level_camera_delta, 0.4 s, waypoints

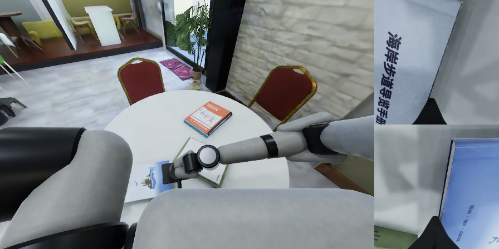R -68 549 228, -30 93 20, -94 -24 -25, 0. L -290 550 199, 31 95 6, -85 31 -43, 0. Base. Camera 590, 0 72 69, 100 0 0

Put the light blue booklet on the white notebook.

R487467495499499504500 L518472504501501494500 B500500500
